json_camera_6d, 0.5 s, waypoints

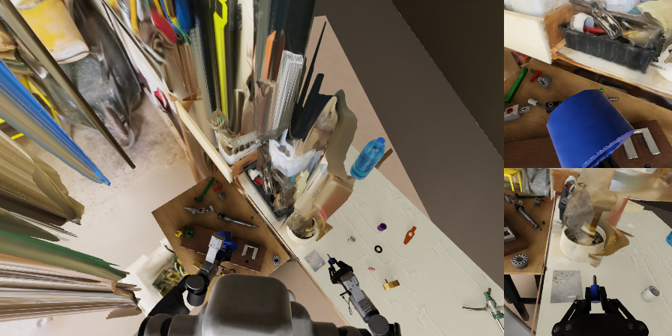R 305 356 1105, -36 -55 76, 86 -50 5, 13. L -105 313 1183, 30 -31 90, 92 36 -19, 19. Camera 1202, 1 -47 -88
{"right": {"position": [0.305, 0.356, 1.105], "rotation": [-0.353, -0.673, -0.650, 0.865, -0.500, 0.047], "gripper": 0.013}, "left": {"position": [-0.105, 0.313, 1.183], "rotation": [0.264, -0.881, -0.393, 0.915, 0.358, -0.185], "gripper": 0.019}}

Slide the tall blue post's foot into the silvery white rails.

{"right": {"position": [0.282, 0.348, 1.101], "rotation": [-0.463, -0.538, -0.704, 0.775, -0.631, -0.028], "gripper": 0.000}, "left": {"position": [-0.099, 0.314, 1.177], "rotation": [0.368, -0.824, -0.432, 0.821, 0.506, -0.266], "gripper": 0.000}}
